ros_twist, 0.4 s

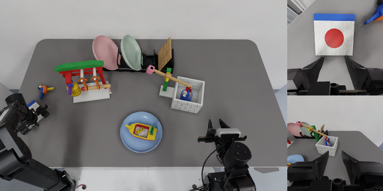R 229 -298 189, 94 3 -34, 2 -100 -1, 39. L 283 498 13, 16 18 -97, 76 -64 1, 63. Camera -3 -9 880, 45 -1 -89, 0 -100 1

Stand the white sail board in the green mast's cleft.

right_twist: {linear: {x: 0.000, y: 0.000, z: 0.000}, angular: {x: 0.00, y: 0.00, z: 0.00}}
right_gripper: {position: 0.040}
left_twist: {linear: {x: 0.025, y: 0.011, z: -0.001}, angular: {x: 0.01, y: 0.00, z: 0.25}}
left_gripper: {position: 0.064}
